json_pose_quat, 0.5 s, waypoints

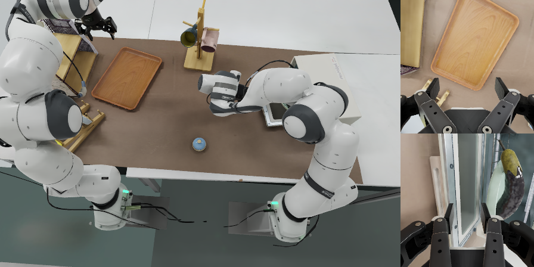R 502 -267 85, 15 -87 -47, 7 -46 88, 40. L 592 459 318, 9 0 -100, 15 -99 1, 88. Camera -153 8 1077, 40 1 -92, 6 -100 2
{"right": {"position": [0.502, -0.267, 0.085], "rotation": [0.514, 0.854, 0.067, 0.048], "gripper": 0.040}, "left": {"position": [0.592, 0.459, 0.318], "rotation": [0.001, 0.996, 0.075, 0.047], "gripper": 0.088}}

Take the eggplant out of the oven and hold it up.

{"right": {"position": [0.478, -0.314, 0.145], "rotation": [0.453, 0.888, 0.074, 0.036], "gripper": 0.062}}
